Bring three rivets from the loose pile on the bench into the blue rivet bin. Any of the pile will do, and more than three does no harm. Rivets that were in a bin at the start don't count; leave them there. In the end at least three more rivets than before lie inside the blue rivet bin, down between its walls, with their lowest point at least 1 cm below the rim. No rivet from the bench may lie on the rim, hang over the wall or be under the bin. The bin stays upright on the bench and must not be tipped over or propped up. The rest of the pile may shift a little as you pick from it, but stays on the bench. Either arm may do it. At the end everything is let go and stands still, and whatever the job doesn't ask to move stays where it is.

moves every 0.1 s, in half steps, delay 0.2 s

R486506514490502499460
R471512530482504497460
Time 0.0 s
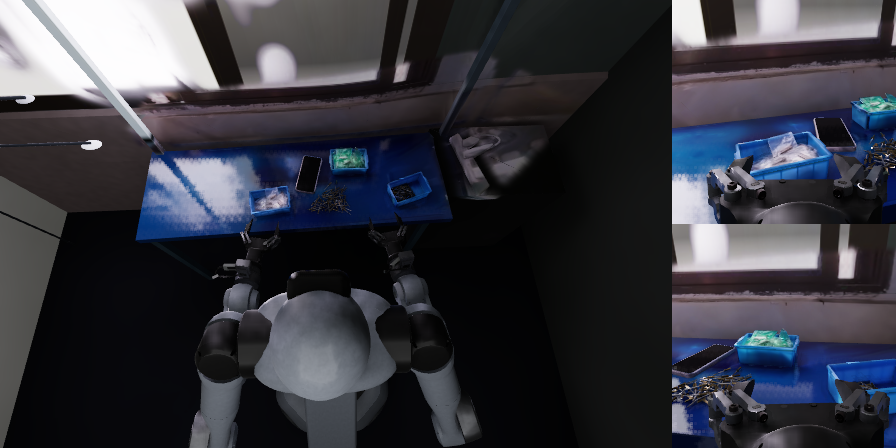C568 R541776371481524595598500520090e578756212 L440775365512526596599501488090e425755202

R451502546480504499460
R446506551476506499460e483564605
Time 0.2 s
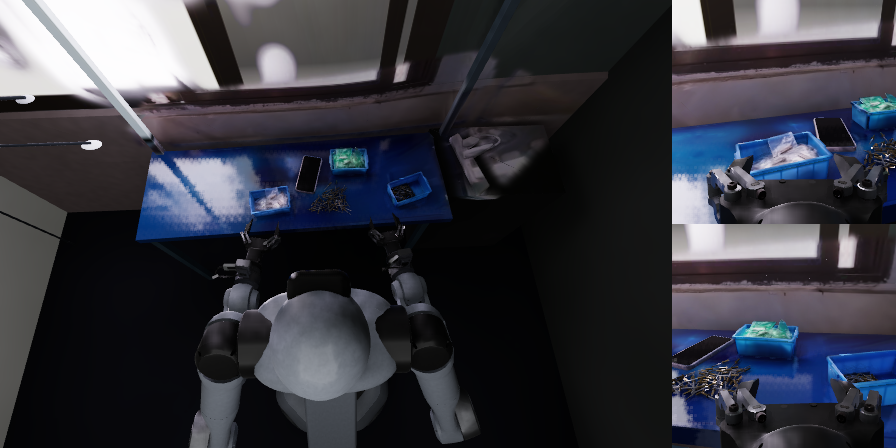C568 R540779372483530594598500518071e577758215 L440775365512526596599501488090e425755202

R456498542482504499472e499548595
R454500542482502499485
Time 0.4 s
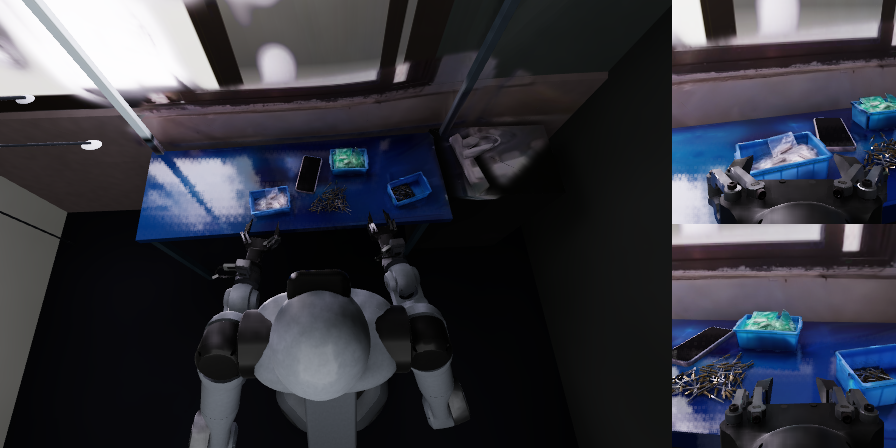C568 R536781377485539591599501515044e574764223 L440775365512526596599501488090e425755202

R453516546474504498500
R458510542479500493500e615474688
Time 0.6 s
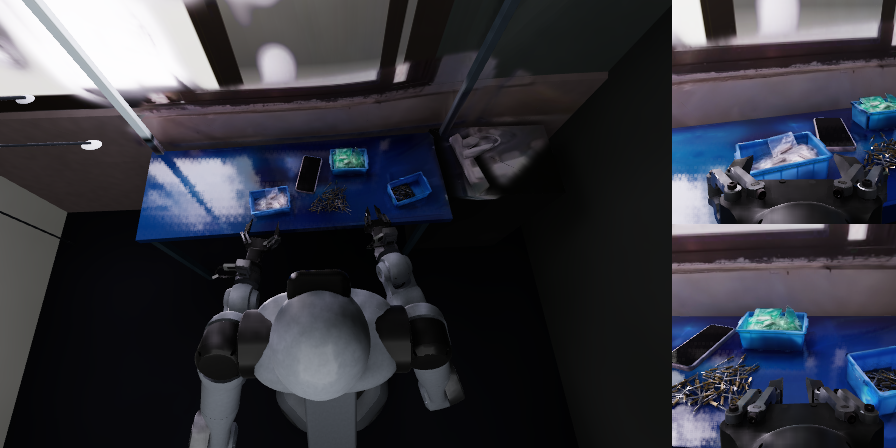C568 R531781381487545588599503513024e577768235 L440775365512526596599501488090e425755202

R456514542477502493500e565470683
R451516548475504494500
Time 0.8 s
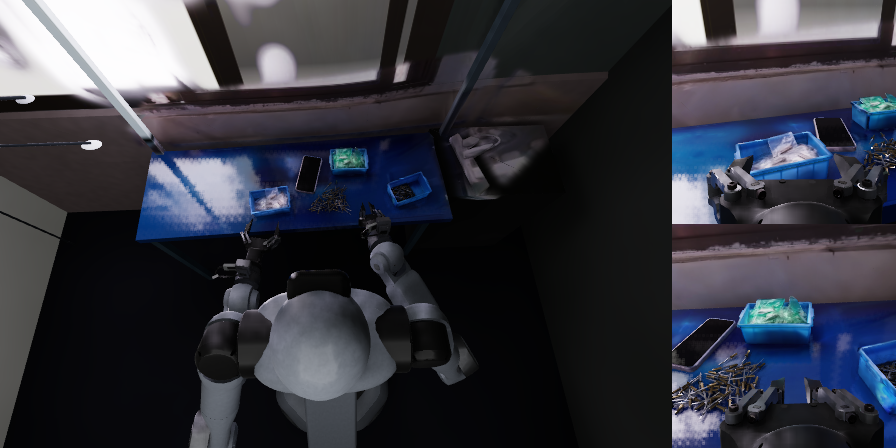C568 R528782384488551585599505511023e586768248 L440775365512526596599501488090e425755202

R460508543482502496500
R462512543480502495500e483478621
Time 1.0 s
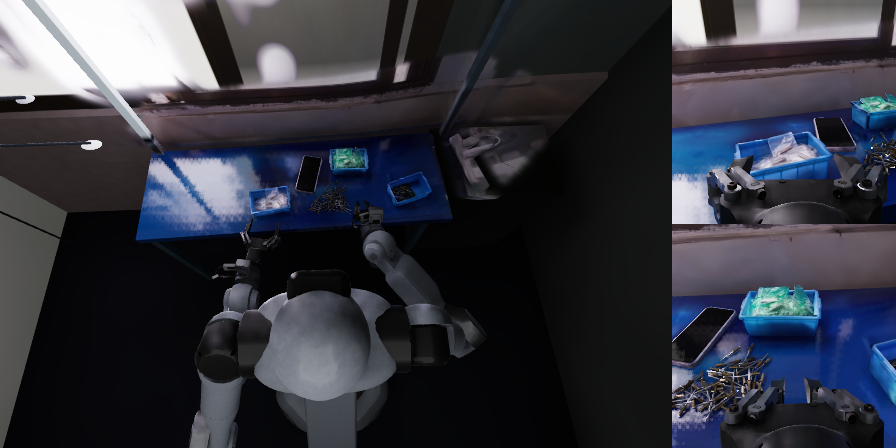C568 R524784387490559580599504510023e594765266 L440775365512526596599501488090e425755202

R457524544472504496500e469472631
R465508548480504495500
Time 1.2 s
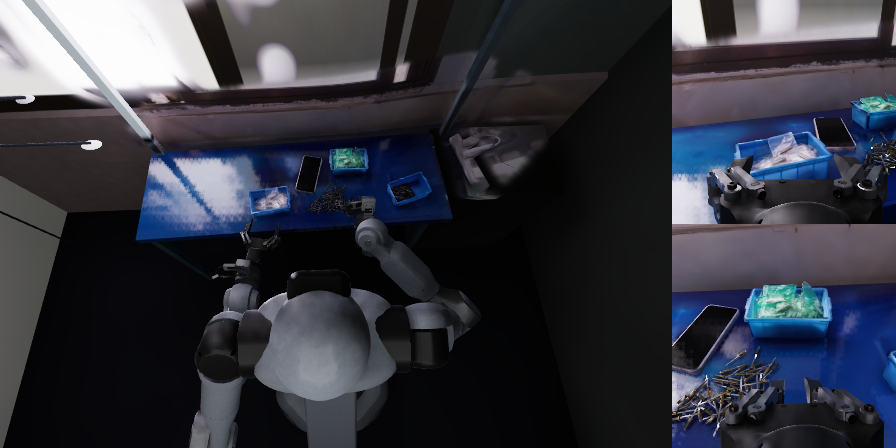C568 R518786392492567574600503508023e591764283 L440775365512526596599501488090e425755202

R464514543480506497500
R460524539476506497500e453474588
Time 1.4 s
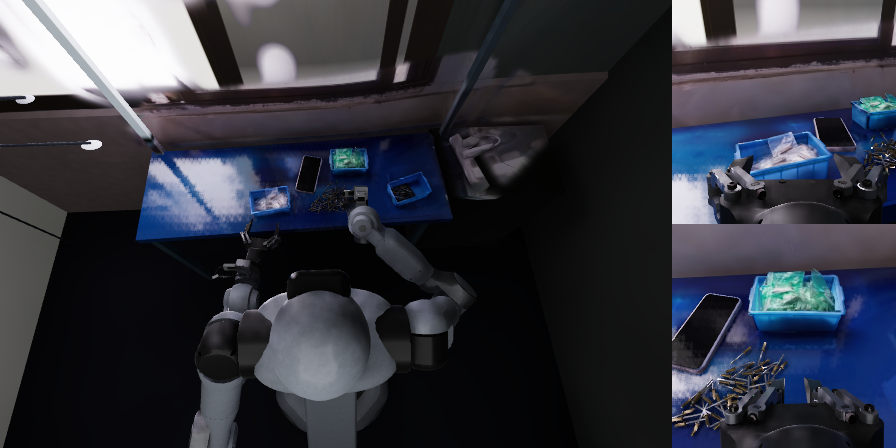C568 R514788397494574567600502506023e588761295 L440775365512526596599501488090e425755202

R466518542480504497500e462466583
R486508528490502497500
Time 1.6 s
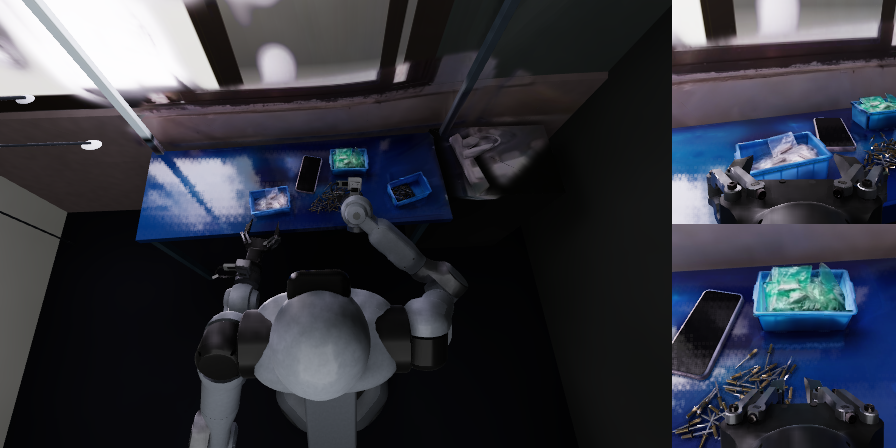C568 R510790400496579561600502504023e583760303 L440775365512526596599501488090e425755202

R489510519490504497500
R484514516488504498500e491466547
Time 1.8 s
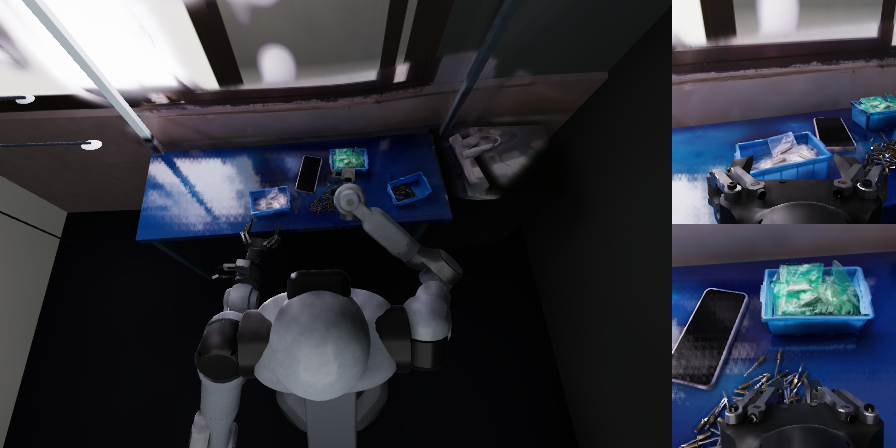C568 R507791404497583556600501503023e579757311 L440775365512526596599501488090e425755202

R481510520490502499500e501454553
R495506522492502497500
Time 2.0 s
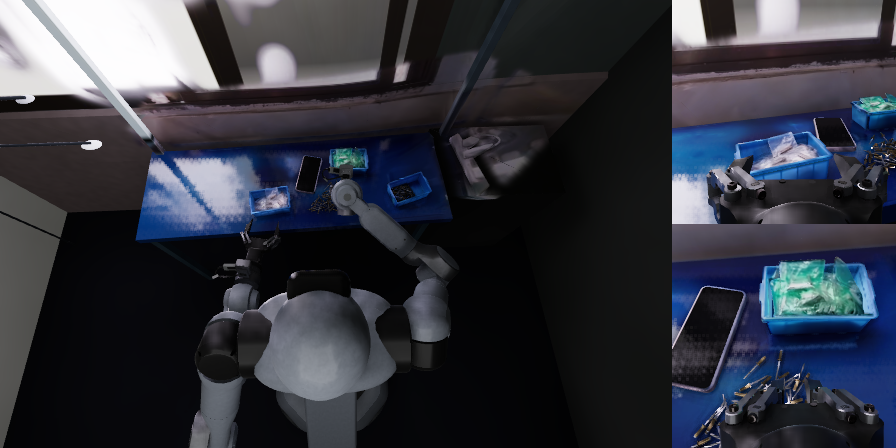C568 R505793405498585553600501502023e577755314 L440775365512526596599501488090e425755202

R494510513492502499500
R490508511494502499500e502466531
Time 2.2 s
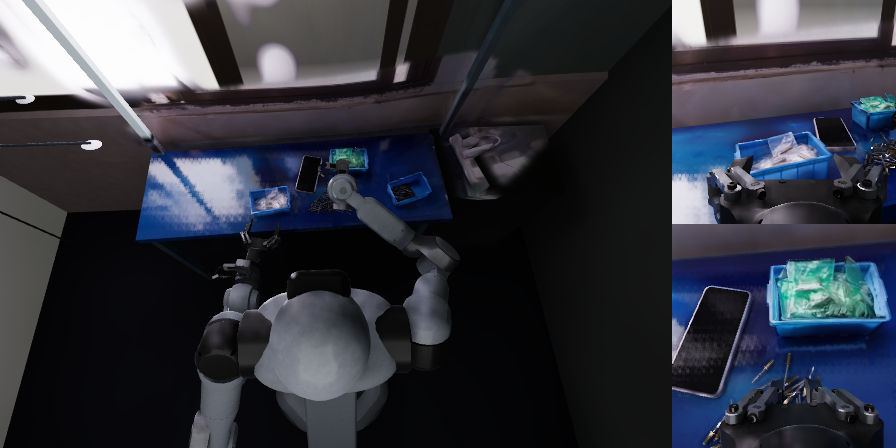C568 R504794407499587550600501501023e577751319 L440775365512526596599501488090e425755202

R493506509494500497500e509458536
R498502514497500495500
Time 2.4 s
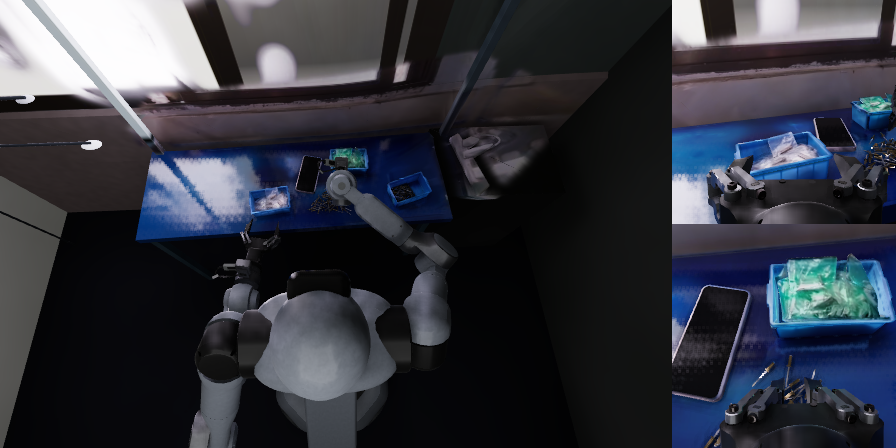C568 R502795407499588547600501500023e576749321 L440775365512526596599501488090e425755202

R496508512494502499500
R495506505e501476518
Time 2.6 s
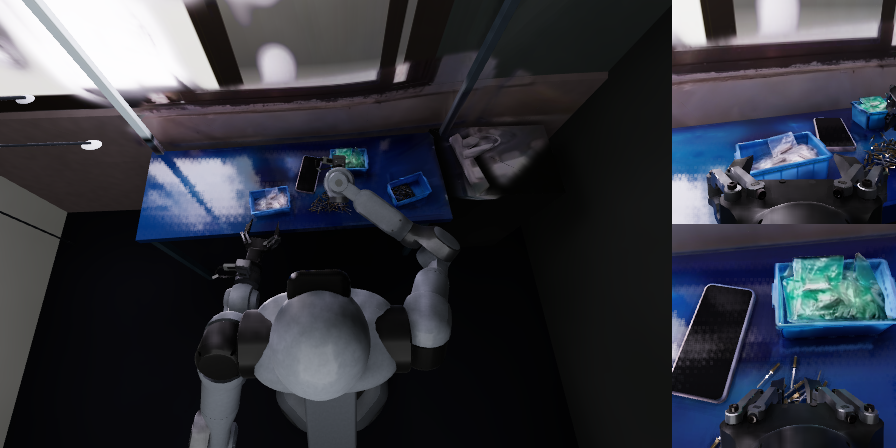C568 R502795409500589546600500500023e576746325 L440775365512526596599501488090e425755202

R499500504e508476515
R505498505
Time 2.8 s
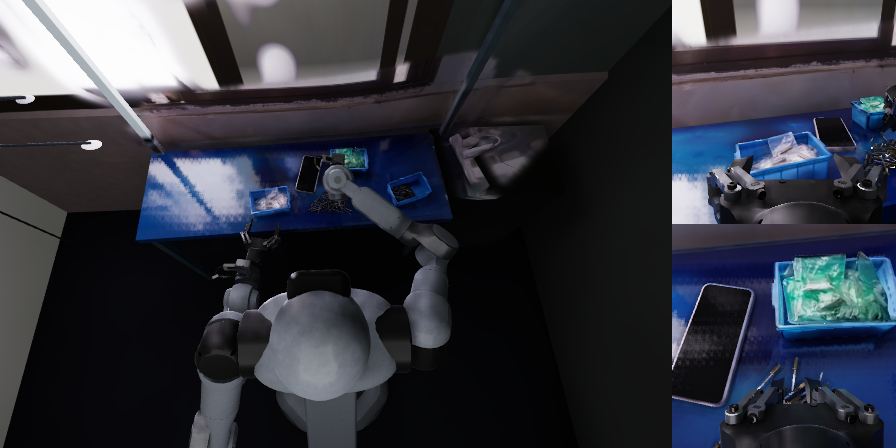C568 R501796409500590544600500500023e575744326 L440775365512526596599501488090e425755202

hold
hold
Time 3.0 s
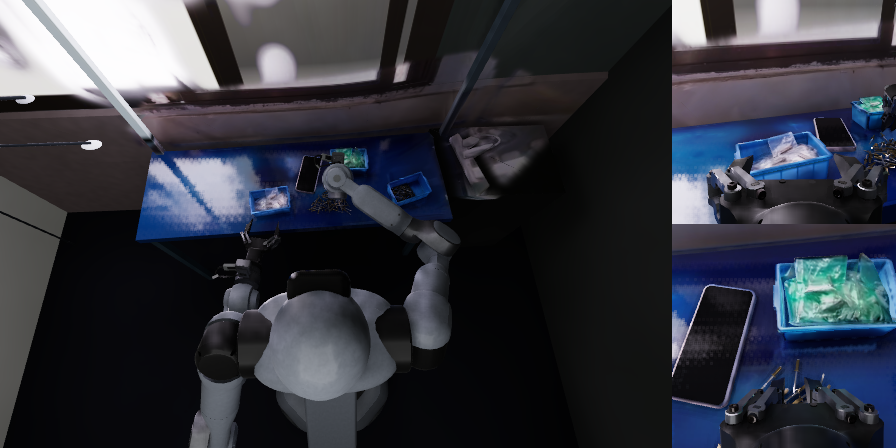C568 R501796410500590544600500500023e576742328 L440775365512526596599501488090e425755202

hold
hold
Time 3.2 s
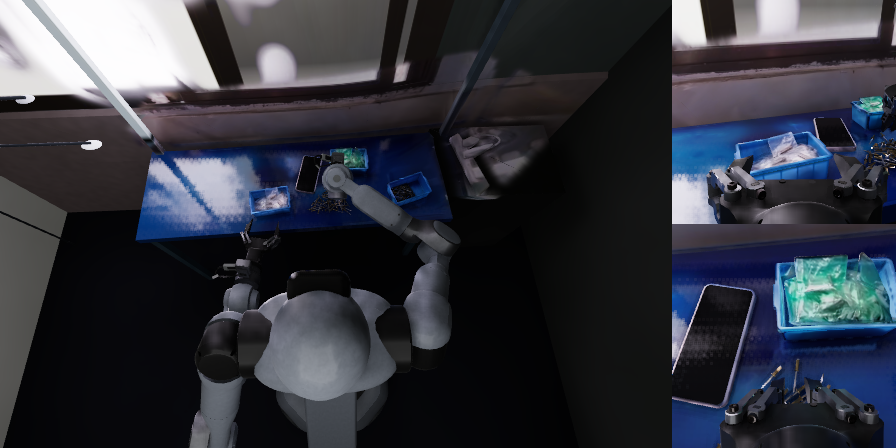C568 R501796410500590544600500500023e576742328 L440775365512526596599501488090e425755202

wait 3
R501504504
R501508508500502500500
R503510510e510470518
R501510510e513460522
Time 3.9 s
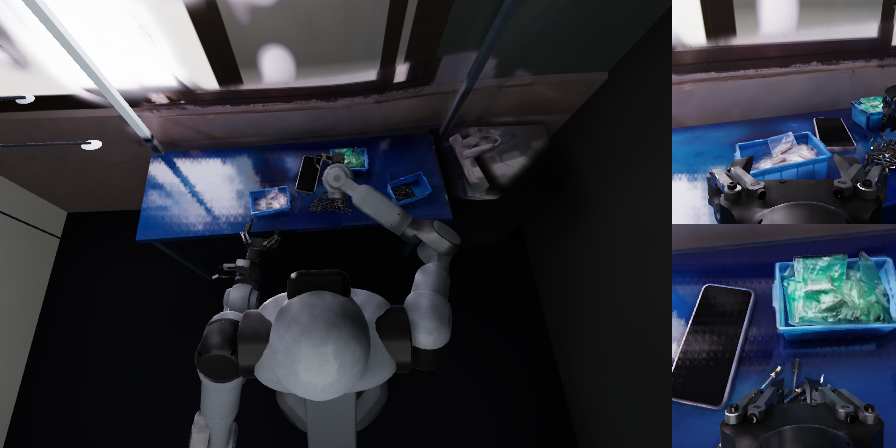C568 R501797410500590544600500499023e576741328 L440775365512526596599501488090e425755202

R506508513503502496500
R505512511
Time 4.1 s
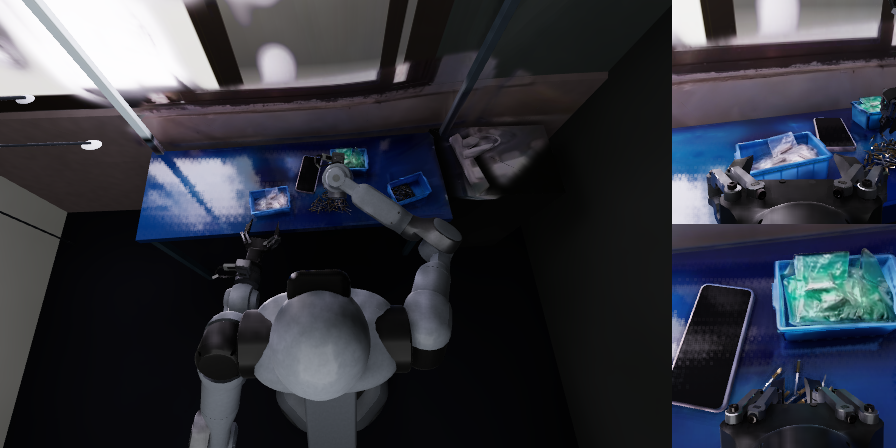C568 R501798411500590543600501499023e577739329 L440775365512526596599501488090e425755202

R499512508e506470517
R499512508e509460521
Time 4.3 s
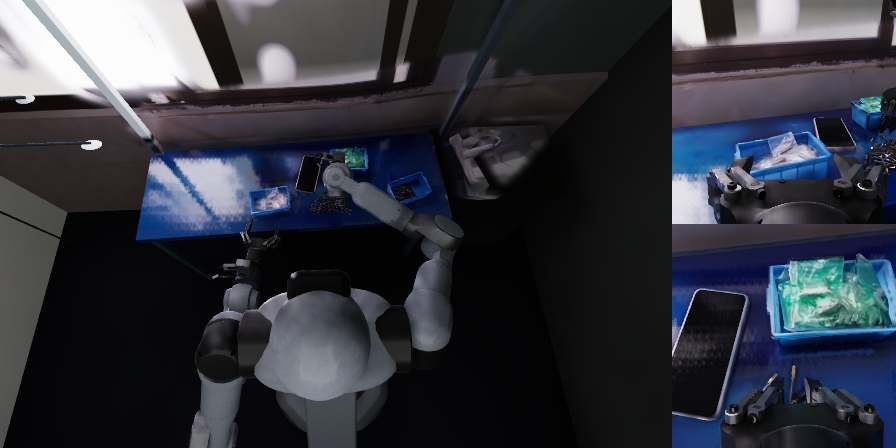C568 R502798412501590544600500498023e578737331 L440775365512526596599501488090e425755202

R507504509
R504508503
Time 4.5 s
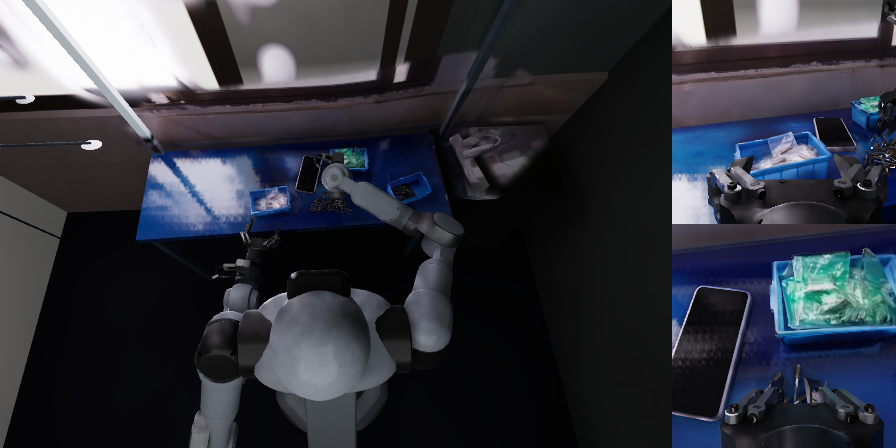C568 R501800413501590544600500498023e578734332 L440775365512526596599501488090e425755202

R500514498
R500516498e505476511
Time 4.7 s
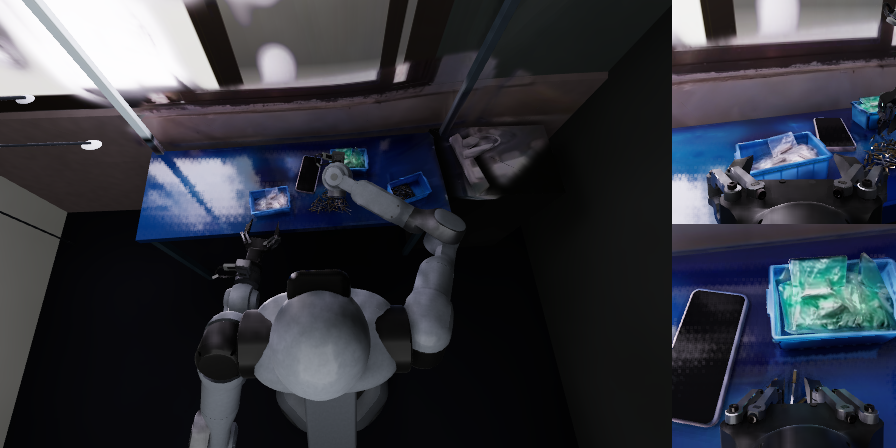C568 R502800414501590544600500498023e579732333 L440775365512526596599501488090e425755202

R500512498e505476511
R504506499
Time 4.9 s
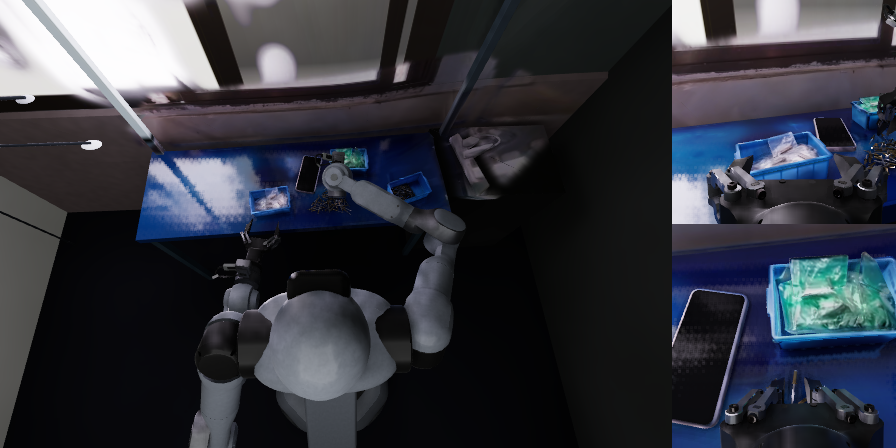C568 R501801414501590545600500498023e579731334 L440775365512526596599501488090e425755202

R503506496
R503506496
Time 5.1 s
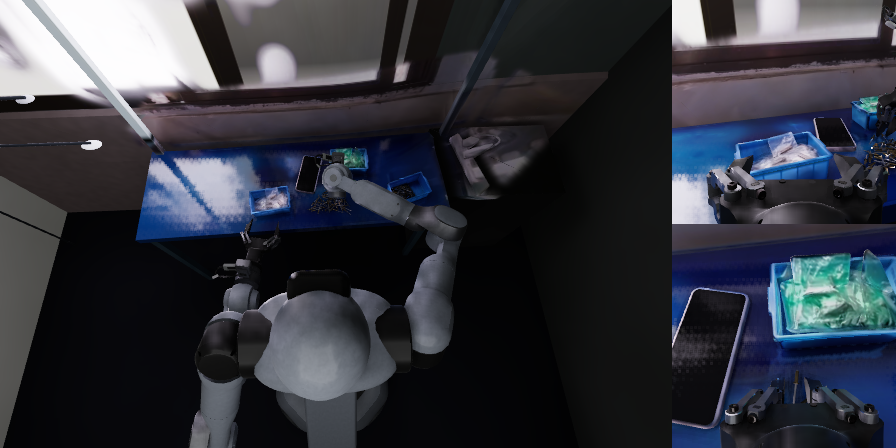C568 R501801414501589545600500498023e579729335 L440775365512526596599501488090e425755202

R503506496
R503506496
R502506498
R502506498
R502506498498502500478
R502506498498502500478
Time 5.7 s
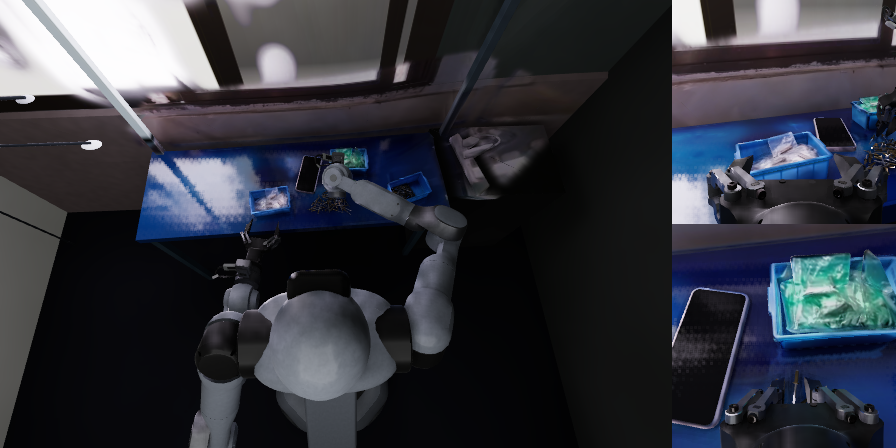C568 R501801414501589545600500498023e579729335 L440775365512526596599501488090e425755202

R499504496500500500488
R497500495
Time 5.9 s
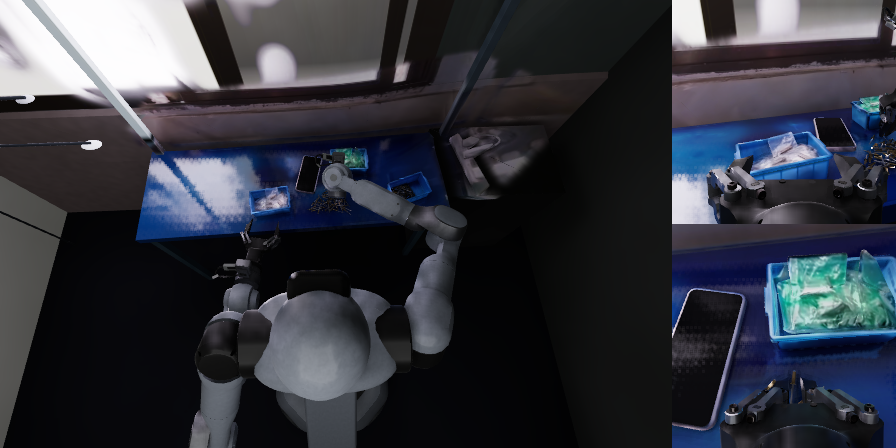C568 R502802414502590544600499497010e579729335 L440775365512526596599501488090e425755202

R497502495
R496502497
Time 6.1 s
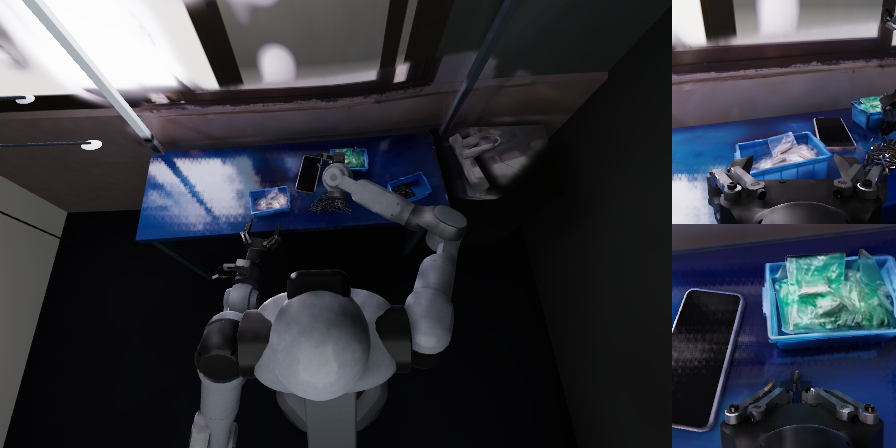C568 R502802414502590545600499497006e579729335 L440775365512526596599501488090e425755202

R505476497498496500496
R511450495498494500496
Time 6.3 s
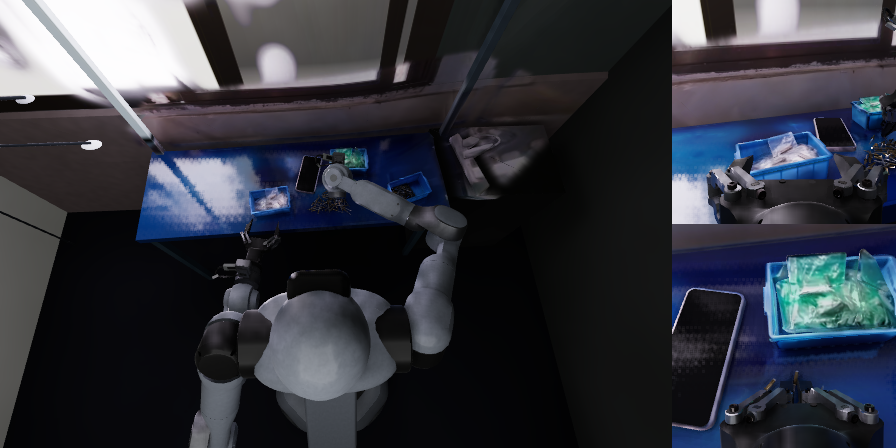C568 R502802414502589545600499497006e579729335 L440775365512526596599501488090e425755202

R532418504502492502496
R544400506504488503496e565426499
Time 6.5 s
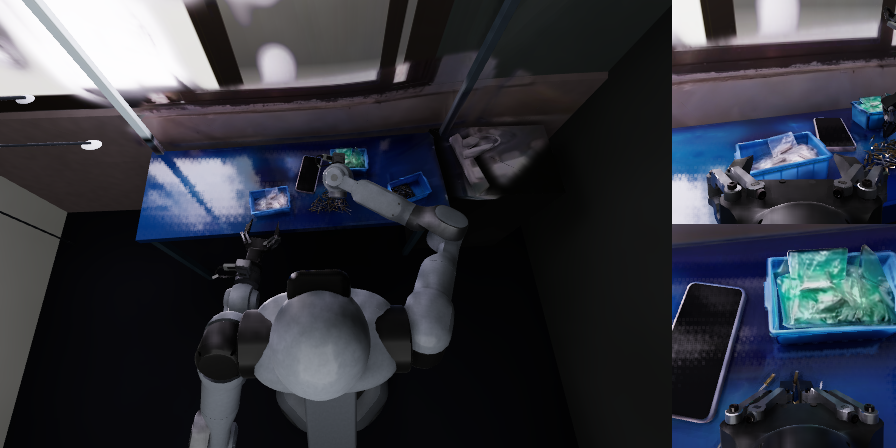C568 R503801413502590543600499499006e581728335 L440775365512526596599501488090e425755202

R560422506504490501496e570424492
R564448505504490499496
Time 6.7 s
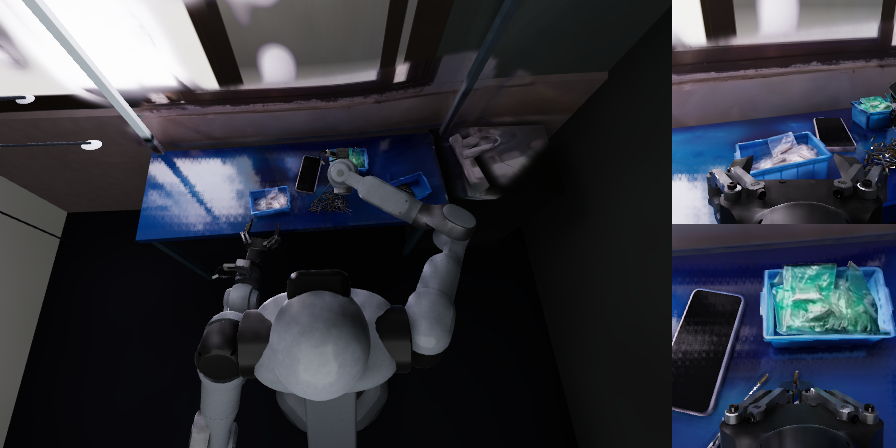C568 R507793412499591542600500502006e585724334 L440775365512526596599501488090e425755202

R563472495502490500496
R565480497502490500496
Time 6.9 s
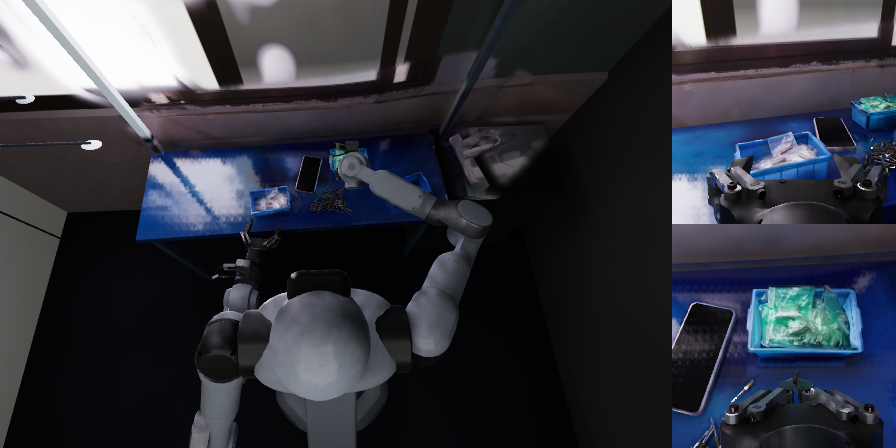C568 R513786413498590544600500506006e593717333 L440775365512526596599501488090e425755202

R567486499502492500496e555454469
R566488501502492500496e553450469
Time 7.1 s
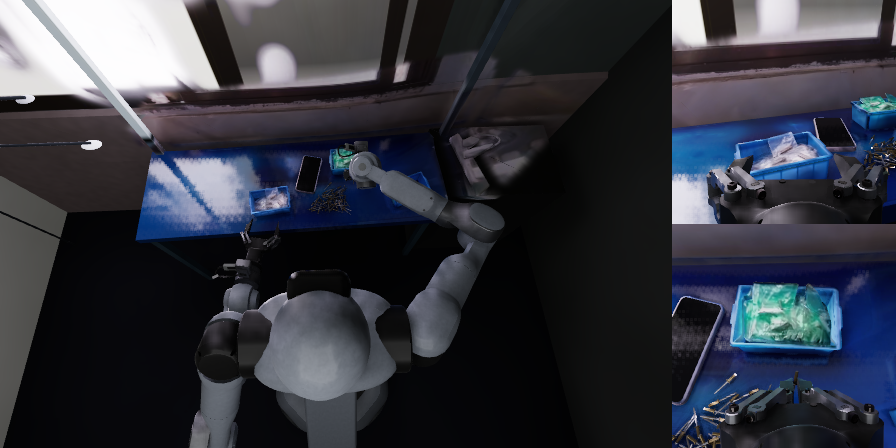C568 R520785412496590543600500510006e599714330 L440775365512526596599501488090e425755202

R573490500502492498496
R573494498500492498496
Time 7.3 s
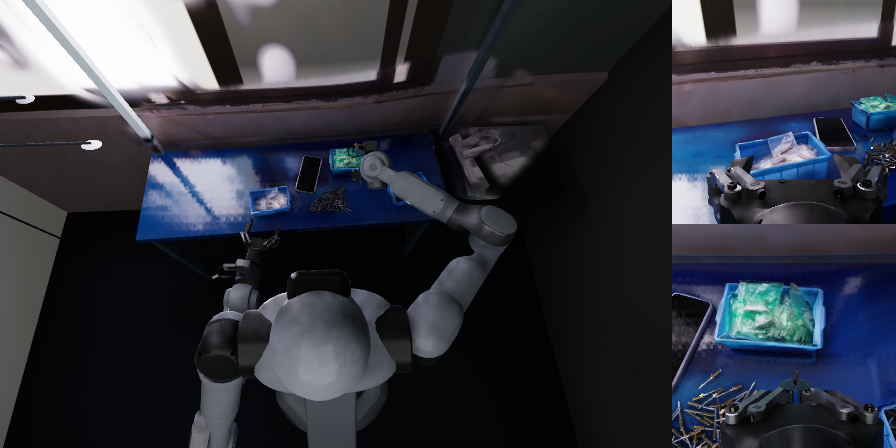C568 R527784412494590543599500513006e604710326 L440775365512526596599501488090e425755202

R569494498500492500496
R569494498502492500496e541434467
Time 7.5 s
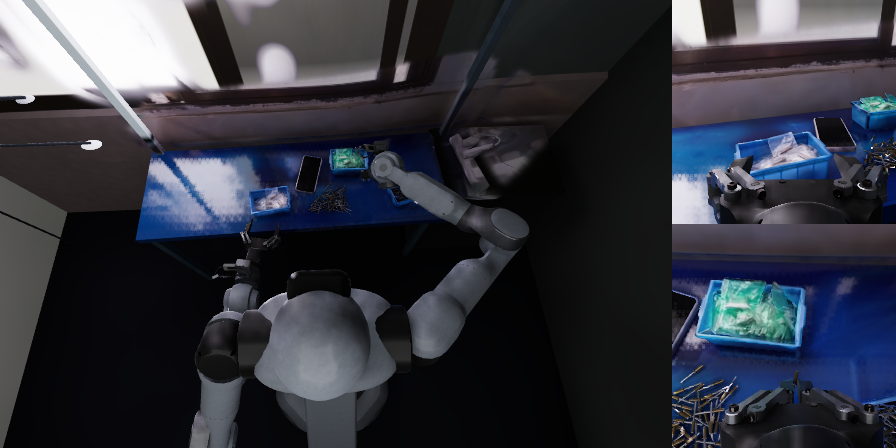C568 R534784411493590543599500516006e609707322 L440775365512526596599501488090e425755202

R575492498502492498496
R575492500502492498496
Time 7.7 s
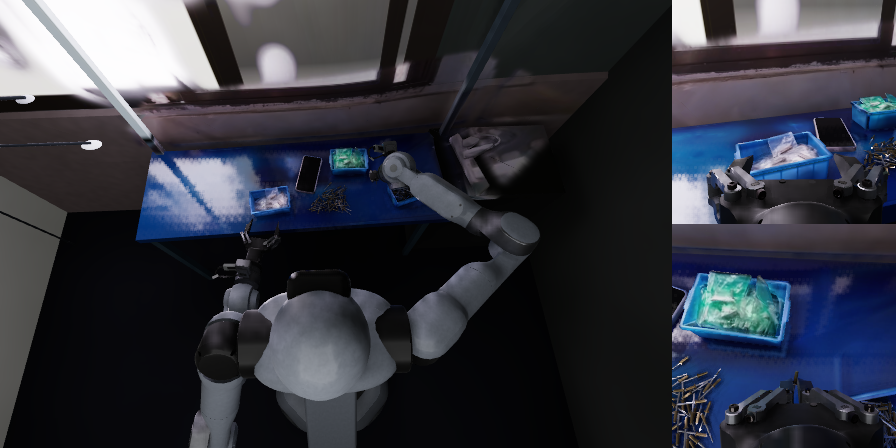C568 R541784411491590542598501519006e613703318 L440775365512526596599501488090e425755202

R575494500502492498496
R579494499500492498496e518434472
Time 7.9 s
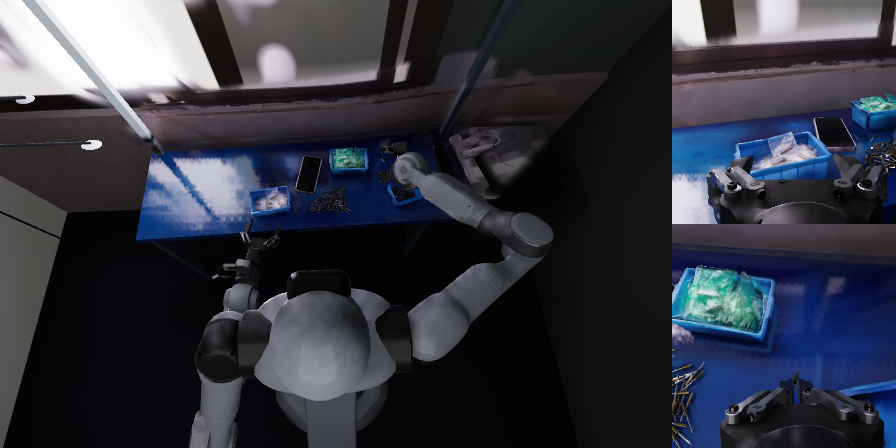C568 R548783410490590543598501522006e617696315 L440775365512526596599501488090e425755202

R577496499500494498496e516442474
R576504503503494496496
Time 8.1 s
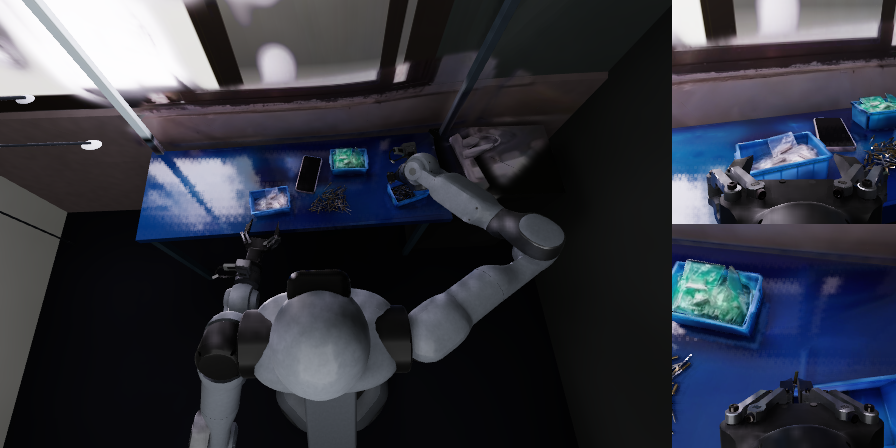C568 R555784410488590542597501526006e620690312 L440775365512526596599501488090e425755202

R572516502502492498496
R565520499
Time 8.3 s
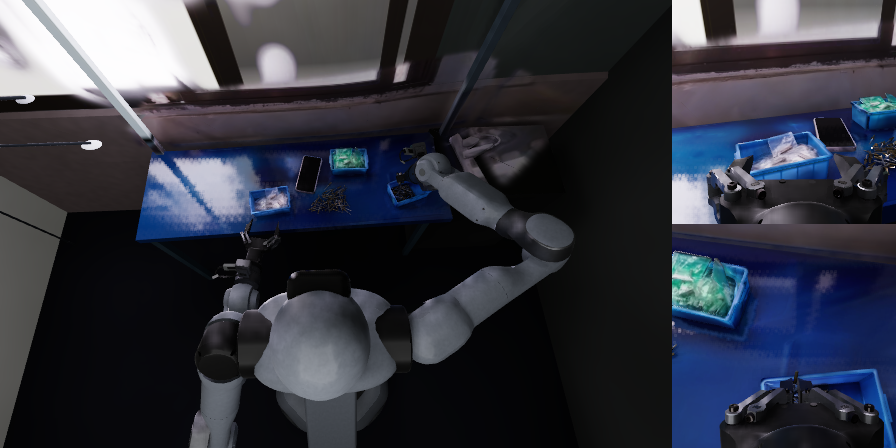C568 R562784409487590542596500528006e621685309 L440775365512526596599501488090e425755202

R542512500500498500496e501478492
R522518499500496500496e493474507
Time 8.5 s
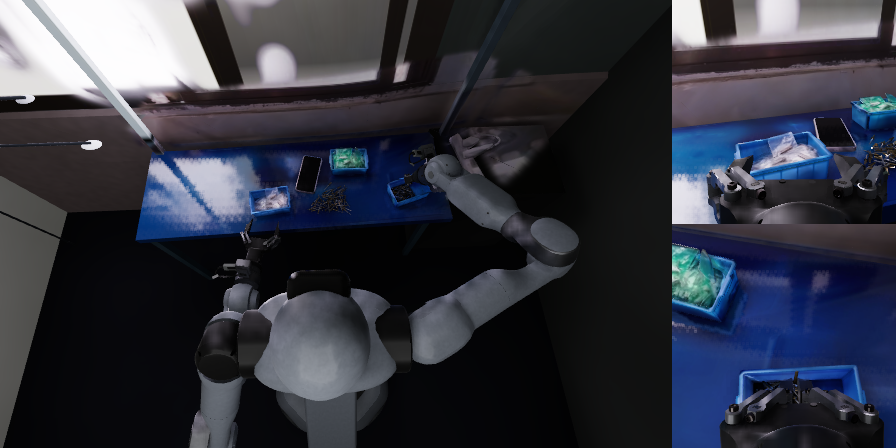C568 R567785409486590542595500531006e623685307 L440775365512526596599501488090e425755202

R518520504
R516524504500496498496
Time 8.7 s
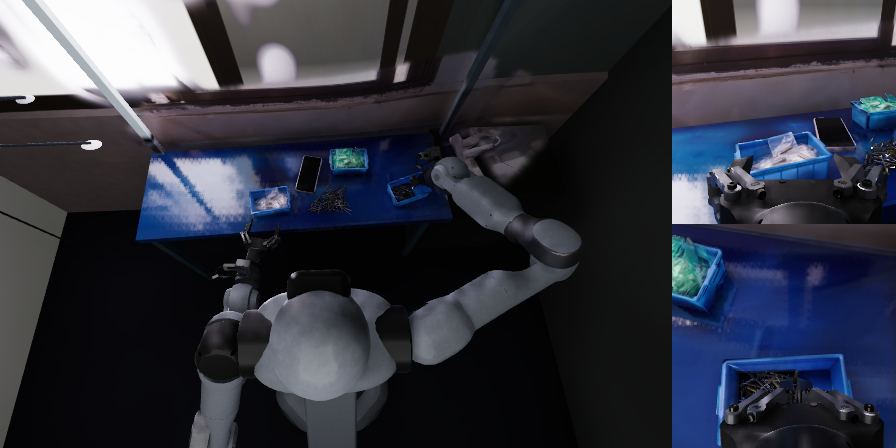C568 R573788408485590541595501532006e623684305 L440775365512526596599501488090e425755202

R512520504
R508516503e490482513
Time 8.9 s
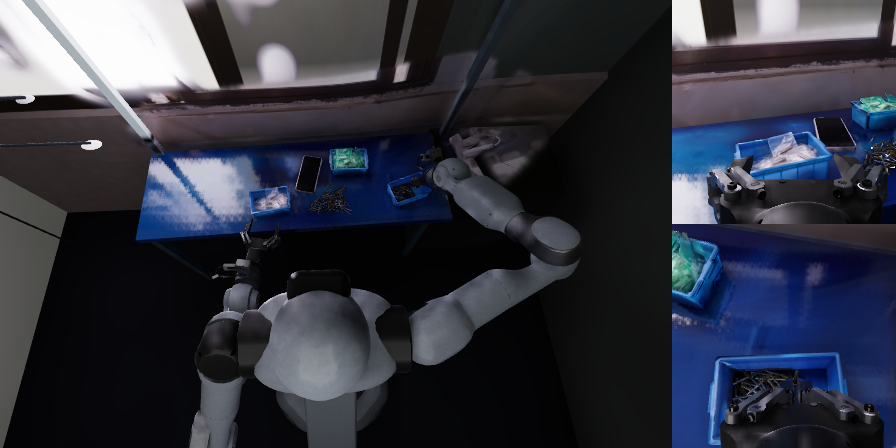C568 R575790409485590541594500533006e623683306 L440775365512526596599501488090e425755202

R508512503502498500496e488476514
R508508503
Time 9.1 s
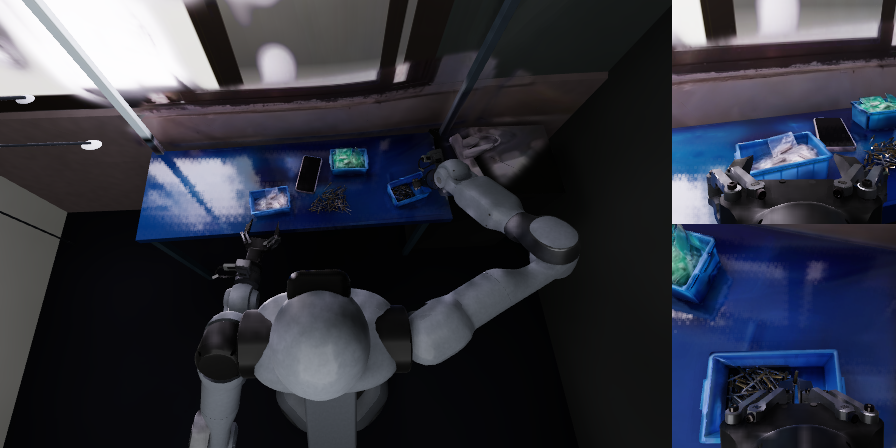C568 R576793409485590541594500534006e622682307 L440775365512526596599501488090e425755202

R509508505500498498496
R503508505
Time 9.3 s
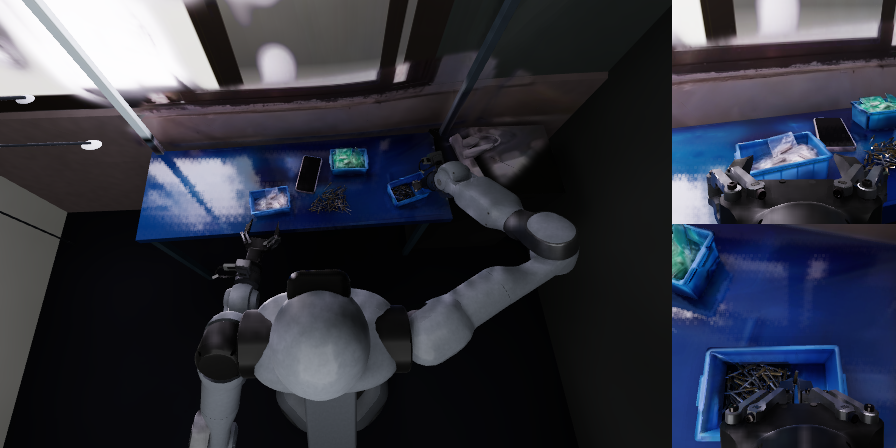C568 R576794408484590541594501535006e621680308 L440775365512526596599501488090e425755202

R503508505502496498496e488484514
R502504502e490482511
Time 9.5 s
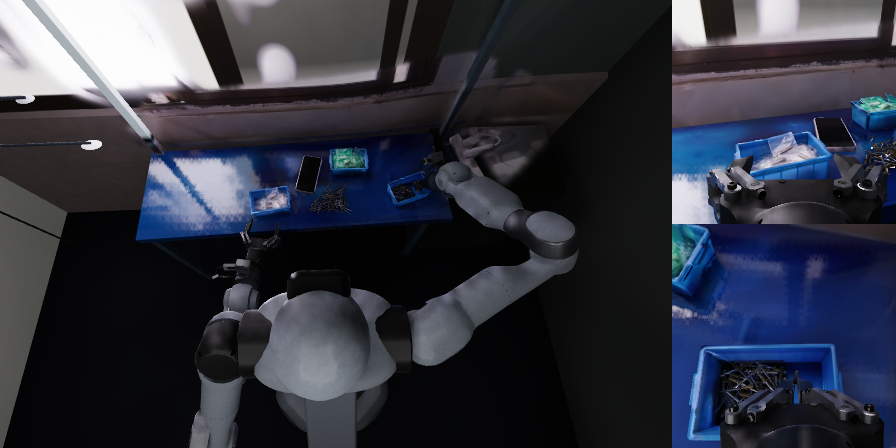C568 R577795409484590541594500535006e621680309 L440775365512526596599501488090e425755202

R503496505
R497492508
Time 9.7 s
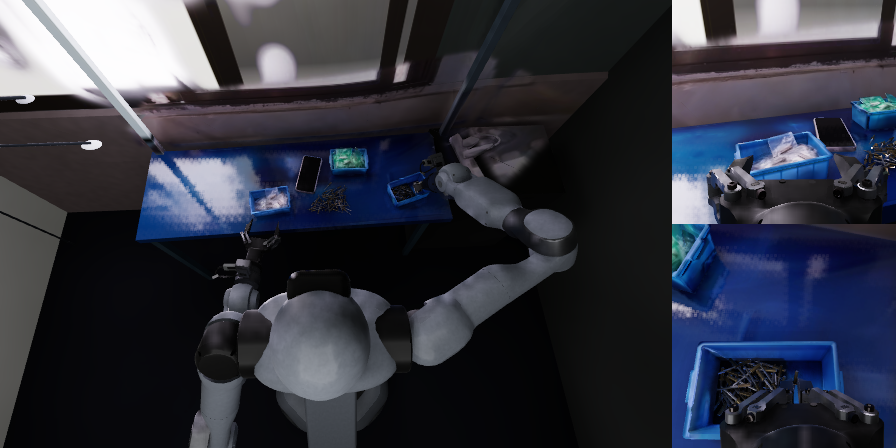C568 R578797408484590541593500536006e620679310 L440775365512526596599501488090e425755202

R497494506
R497494506
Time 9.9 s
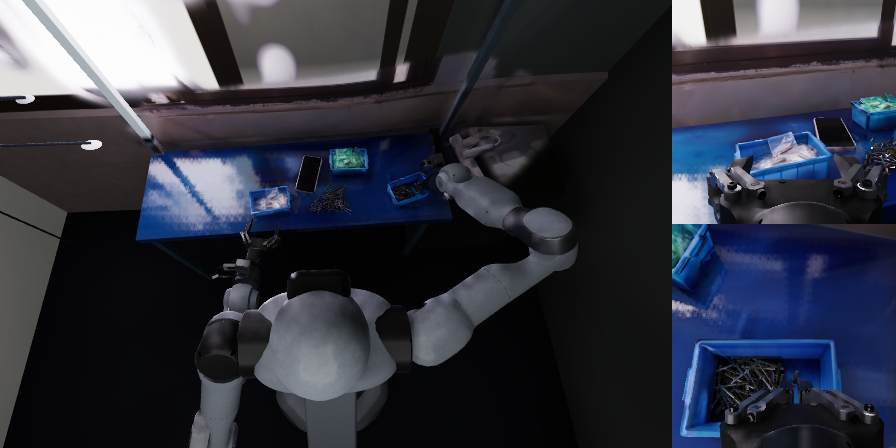C568 R578797408485590541593499537006e620678310 L440775365512526596599501488090e425755202

R497494506
R497494504
R497496504
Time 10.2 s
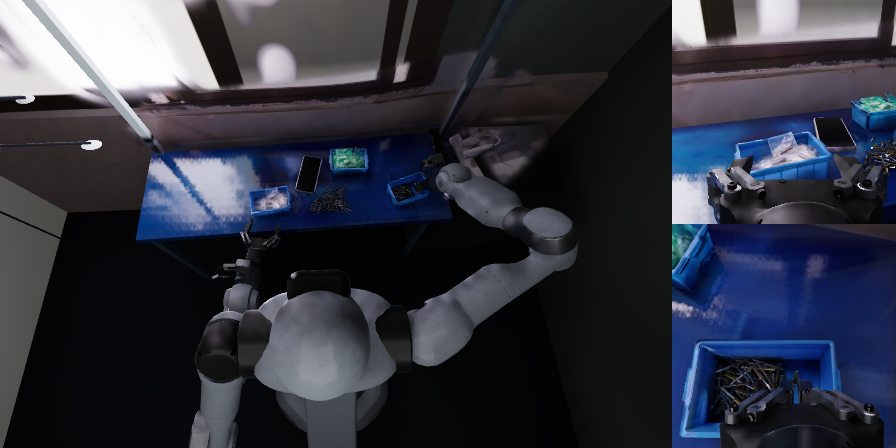C568 R578797408485590541593499537006e620678310 L440775365512526596599501488090e425755202

hold
hold
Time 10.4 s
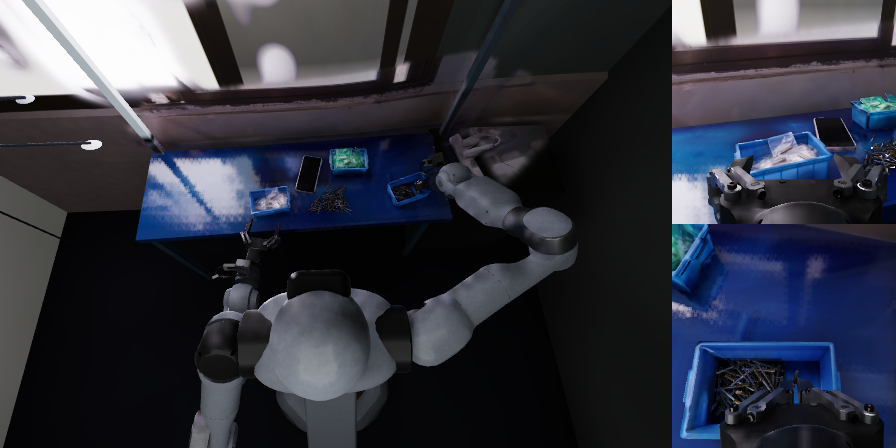C568 R578797409484590541593499537006e620678310 L440775365512526596599501488090e425755202

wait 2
R500500500500500500514
R500500500500500500509
R500500500500500500506
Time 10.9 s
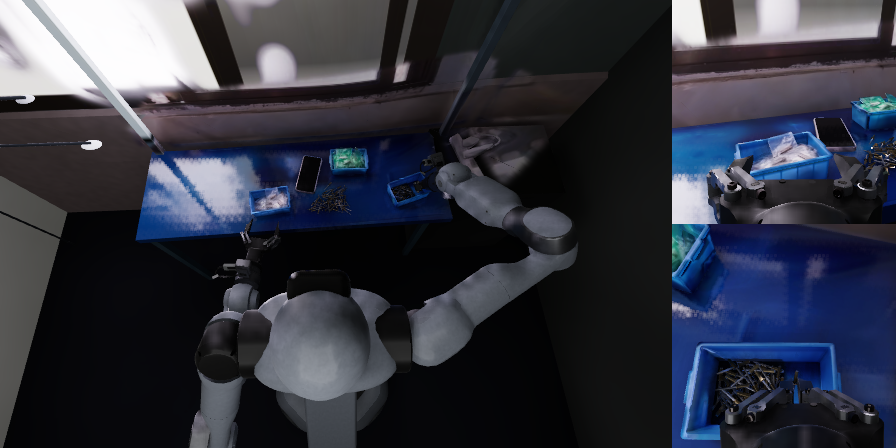C568 R578796409484590541593499537006e620678310 L440775365512526596599501488090e425755202

hold
hold
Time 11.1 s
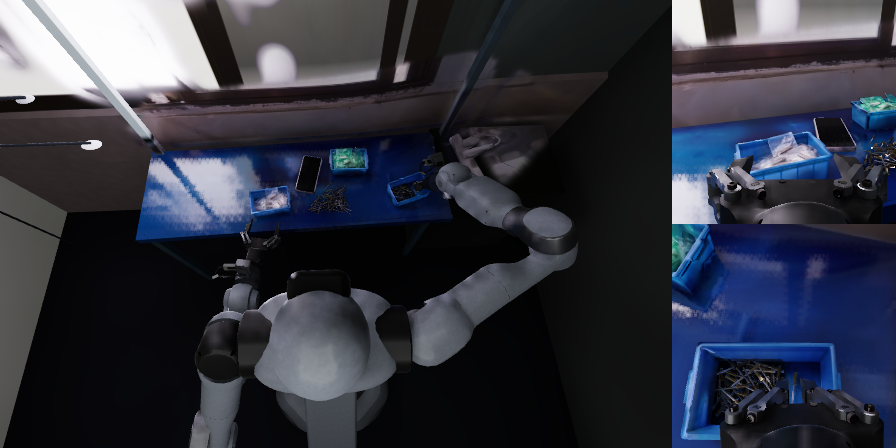C568 R578796409484590541593499537014e620678310 L440775365512526596599501488090e425755202

hold
R485478494500496500500
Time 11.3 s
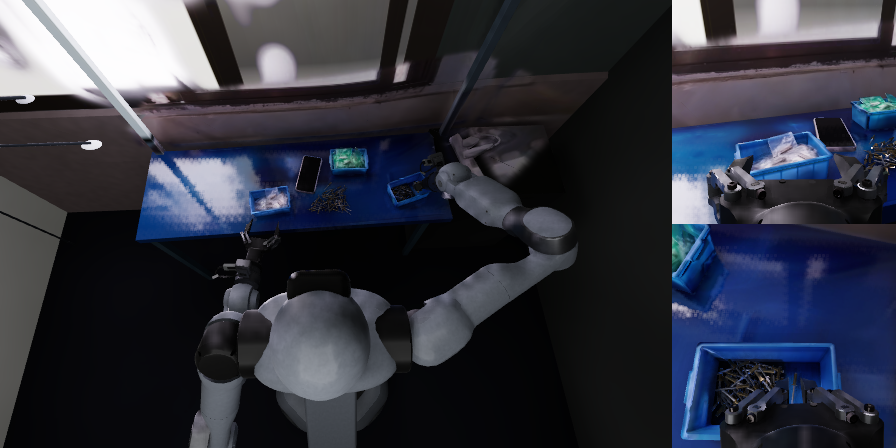C568 R578796409484590541593499537014e620678310 L440775365512526596599501488090e425755202

R471456490500490500500
R453450487500486502500
R442458482500484502500e490464501
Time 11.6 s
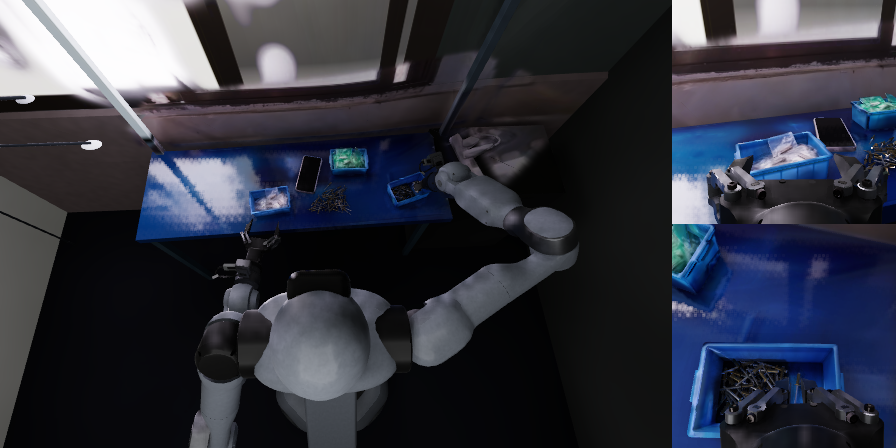C568 R576794408484590541592499539014e620677309 L440775365512526596599501488090e425755202

R439466477500484500500e485460506
R437480475500484498500
